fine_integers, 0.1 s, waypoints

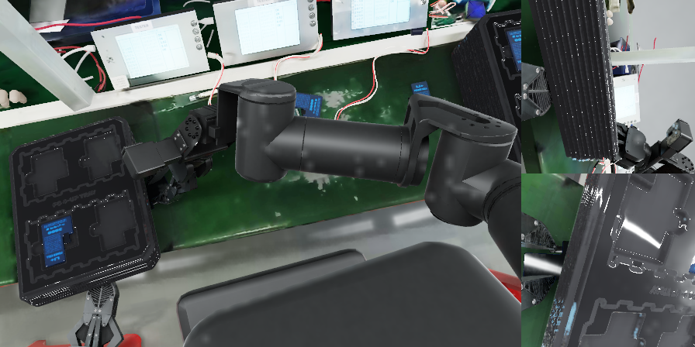R 338 183 17, -15 56 -81, 96 27 1, 32. L 186 291 55, 95 -27 -17, -27 -96 0, 0. Camera 151 26 850, 20 -4 -98, -22 -98 0
33772,18278,1661,-15728,-20731,-5154,3213,18627,29102,5472,22557,-3115,18935,0

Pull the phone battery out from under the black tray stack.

33851,17883,1240,-15955,-20724,-5023,1865,18635,29020,5440,22576,-3071,18941,0
